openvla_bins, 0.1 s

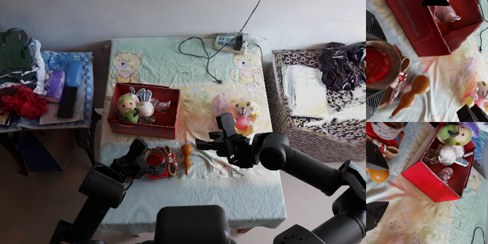R 82 64 1233, -47 -10 87, 83 -37 41, 56. L -106 143 1266, 42 -9 90, 73 62 -28, 78. Camera 1280, 1 -43 -90

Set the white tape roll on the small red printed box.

128 128 128 128 128 128 132 128 127 128 128 128 128 170
